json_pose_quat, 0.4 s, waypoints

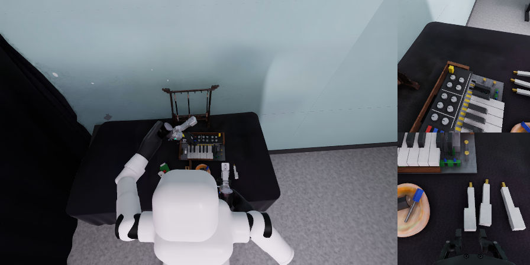R 338 -170 42, 69 -5 -72, -5 -100 2, 29. L 566 1 132, 22 -66 -72, -95 -31 0, 30. Camera -148 -30 1257, 57 1 -82, -1 -100 -1
{"right": {"position": [0.338, -0.170, 0.042], "rotation": [0.018, 0.928, -0.021, 0.371], "gripper": 0.029}, "left": {"position": [0.566, 0.001, 0.132], "rotation": [0.222, 0.750, -0.544, 0.305], "gripper": 0.030}}

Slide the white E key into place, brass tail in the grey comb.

{"right": {"position": [0.345, -0.170, 0.033], "rotation": [0.017, 0.928, -0.021, 0.371], "gripper": 0.030}}
